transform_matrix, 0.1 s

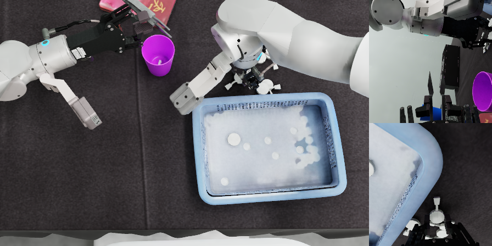R 444 -125 23, 10 -14 -99, 81 59 0, 25. L 494 65 150, 36 -93 7, -12 -12 -99, 26. Camera 132 8 846, 25 -2 -97, 0 -100 2
right matrix: -0.582 0.807 0.101 0.444 0.795 0.591 -0.136 -0.125 -0.169 0.002 -0.986 0.023; gripper: 0.025
left matrix: -0.927 -0.121 0.355 0.494 -0.341 -0.122 -0.932 0.065 0.156 -0.985 0.072 0.150; gripper: 0.026

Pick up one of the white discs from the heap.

right matrix: -0.580 0.789 0.203 0.446 0.802 0.597 -0.028 -0.118 -0.143 0.147 -0.979 0.062; gripper: 0.019
left matrix: -0.927 -0.120 0.356 0.494 -0.341 -0.124 -0.932 0.065 0.156 -0.985 0.074 0.150; gripper: 0.025
